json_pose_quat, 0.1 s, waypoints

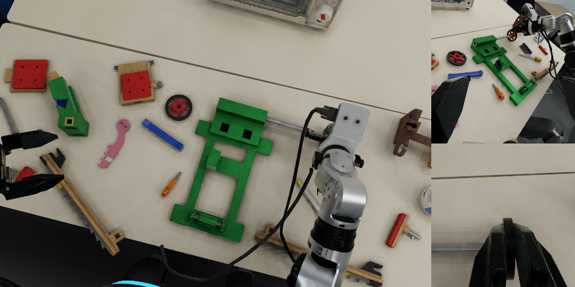R 419 -207 54, 72 -4 -69, -8 -100 -2, 8. L 223 226 217, 47 -85 -25, -71 -53 46, 82. Camera 143 -40 808, 25 6 -97, 23 -97 0
{"right": {"position": [0.419, -0.207, 0.054], "rotation": [0.007, 0.919, -0.039, 0.391], "gripper": 0.008}, "left": {"position": [0.223, 0.226, 0.217], "rotation": [0.429, 0.759, -0.222, 0.437], "gripper": 0.082}}

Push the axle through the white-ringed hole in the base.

{"right": {"position": [0.419, -0.198, 0.056], "rotation": [0.003, 0.920, -0.037, 0.391], "gripper": 0.000}, "left": {"rotation": [0.428, 0.760, -0.222, 0.436]}}
